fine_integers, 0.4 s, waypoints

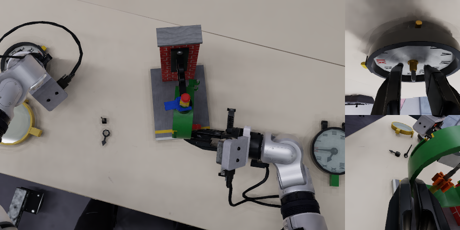R 264 -41 79, -1 98 -22, 91 10 40, 5. L 361 319 30, 30 40 -86, -80 60 0, 23. Camera 142 -30 848, 20 4 -98, 18 -98 0
26438,-4077,7924,-10990,-17055,-13583,465,36107,31871,2966,-11868,23723,3181,2294

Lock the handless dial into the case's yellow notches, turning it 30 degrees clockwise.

26413,-4091,7932,-10974,-17048,-13592,0,36095,31864,2949,-11861,23729,3184,0
